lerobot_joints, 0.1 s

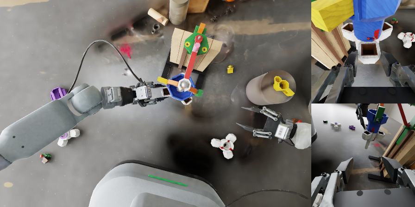R joints -63 31 6 82 29 36 -65, 352 -202 294, 11 92 -37, 95 0 31, 60. L joints 55 -29 16 -102 -32 0 28, 381 86 259, 34 -80 -50, -93 -37 -4, 40. Camera 289 69 967, 5 7 -100, 23 -97 -5
{"right_j1.pos": -62.7, "right_j2.pos": 31.5, "right_j3.pos": 6.0, "right_j4.pos": 82.4, "right_j5.pos": 28.6, "right_j6.pos": 36.4, "right_j7.pos": -65.1, "right_grip.pos": 60, "left_j1.pos": 54.8, "left_j2.pos": -29.3, "left_j3.pos": 16.5, "left_j4.pos": -102.0, "left_j5.pos": -31.5, "left_j6.pos": 0.1, "left_j7.pos": 27.8, "left_grip.pos": 40}

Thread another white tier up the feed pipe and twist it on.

{"right_j1.pos": -66.3, "right_j2.pos": 27.2, "right_j3.pos": 8.1, "right_j4.pos": 84.7, "right_j5.pos": 22.8, "right_j6.pos": 38.7, "right_j7.pos": -61.2, "right_grip.pos": 60, "left_j1.pos": 54.8, "left_j2.pos": -29.3, "left_j3.pos": 16.5, "left_j4.pos": -102.0, "left_j5.pos": -31.5, "left_j6.pos": 0.1, "left_j7.pos": 27.8, "left_grip.pos": 0}
